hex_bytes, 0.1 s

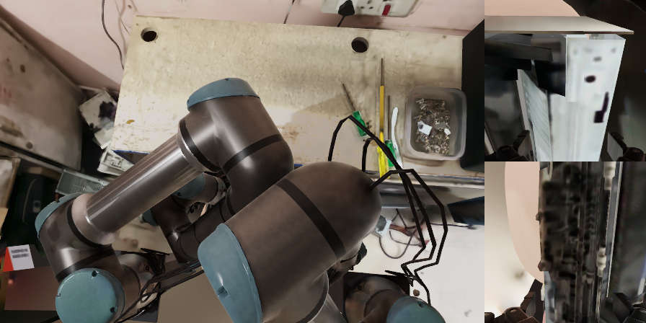R 106 1069 -59, 26 96 -6, 11 3 99, 88. L -15 1083 110, 46 89 -5, 12 -1 99, 88. Camera 893, -2 98 21, 100 2 0

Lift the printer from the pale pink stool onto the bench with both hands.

8008008007FF7F37F90BB8008008008008008000CD
